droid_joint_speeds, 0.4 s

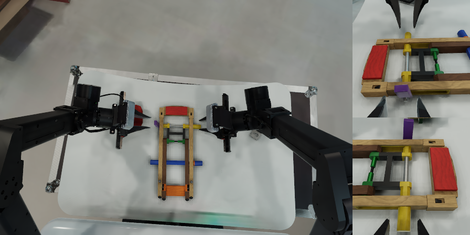R joints 13 129 71 -13 -54 -71, 371 -72 35, -4 83 -56, 100 6 1, 25. L joints -7 127 61 -2 64 68, 364 105 52, 4 -92 -39, -100 -5 1, 27. Camera 226 3 759, 22 1 -98, 7 -100 0

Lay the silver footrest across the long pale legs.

[-0.22, 0.15, 0.78, -1.51, 0.60, -1.49, 0.57, -0.01, 0.01, 0.00, 0.01, 0.00, -0.01, 0.69]
